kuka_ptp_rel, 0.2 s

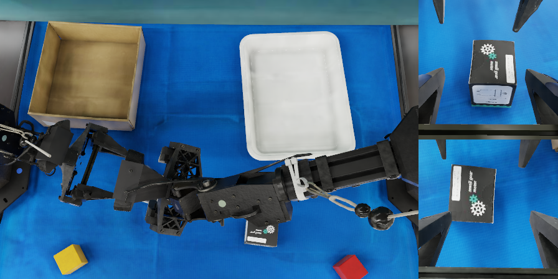R joints 11 27 -2 -32 42 39, -30 88 95, 27 50 -82, 96 -20 20, 70. L joints 13 6 78 28 -65 -4, -18 156 78, -22 -91 -34, -97 23 1, 70. Camera -164 -16 801, 30 2 -95, 3 -100 -1

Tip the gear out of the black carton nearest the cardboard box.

R: PTP_REL {A1 0.25, A2 1.37, A3 -1.56, A4 -0.75, A5 1.00, A6 0.55}
L: PTP_REL {A1 0.13, A2 0.46, A3 -0.01, A4 0.02, A5 -0.31, A6 0.25}
